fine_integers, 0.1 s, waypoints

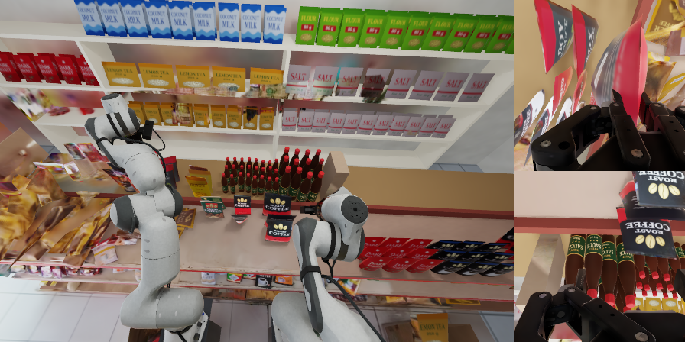R 347 -294 418, 49 0 -87, 0 100 -1, 88. L 657 563 373, 0 1 -100, -97 -24 -1, 20. Camera -86 -43 1155, 65 0 -76, 3 -100 3
34716,-29386,41779,-63,26329,-60,8759,65666,56256,37340,-24692,19239,90,2022

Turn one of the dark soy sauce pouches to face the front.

34716,-29387,41777,-62,26329,-60,8760,65597,56266,29093,-24532,19435,-64,36
